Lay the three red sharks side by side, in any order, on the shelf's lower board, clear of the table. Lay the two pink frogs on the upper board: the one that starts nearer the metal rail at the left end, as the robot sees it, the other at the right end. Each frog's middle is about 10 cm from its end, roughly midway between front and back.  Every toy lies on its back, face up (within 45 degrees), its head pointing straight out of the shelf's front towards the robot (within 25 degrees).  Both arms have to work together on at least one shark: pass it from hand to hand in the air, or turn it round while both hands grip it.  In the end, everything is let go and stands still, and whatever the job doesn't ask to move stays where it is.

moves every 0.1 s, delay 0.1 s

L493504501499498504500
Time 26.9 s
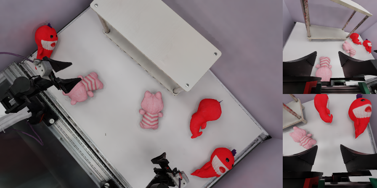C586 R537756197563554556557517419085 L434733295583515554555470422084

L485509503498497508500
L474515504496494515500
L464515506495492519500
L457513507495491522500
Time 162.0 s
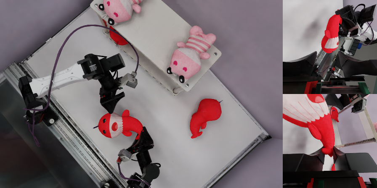C586 R502755233466517593549419533025 L473744258539559429509421439083

R490505504498494504490 L505498490497503498500
R490505504498494504490 L505498490497503498500
R490505504498494504490 L505498490497503498500
R490505504498494504490 L505498490497503498500
R490505504498494504490 L505498490497503498500
R491504504498494503490 L505498490497503498500
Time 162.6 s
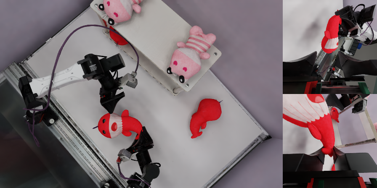C586 R501756233464518592549420535025 L473744257539559429509421440083

R494501503499496502490 L505499492498502498500
R497499501499498502490 L504500495
R498501500 L504501499
R498501499 L502501501
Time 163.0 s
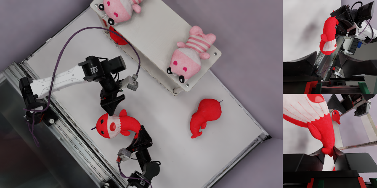C586 R500756234461517591549421536025 L474743255539557427506420441083

R499501499 L501502501
R499501499 L501502501
L501502501
L501502501
L501502501
L501502501
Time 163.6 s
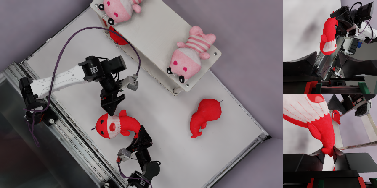C586 R500757234461518590549421537024 L474743255539557427506420441083

hold
hold
hold
hold
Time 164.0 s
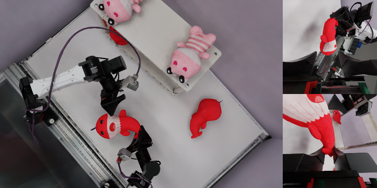C586 R499757234461518590550422538024 L475743255539557427506420441083

hold
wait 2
R500500500 L504508488497499501500
L507515477495498502500
L512521469495498502500
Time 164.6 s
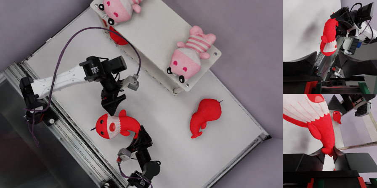C586 R499757234461518590550422538024 L475747253538556426509418443083

L516515466497499499500
L516501478500499495500
L517498483501498493500
L515499486502498494500
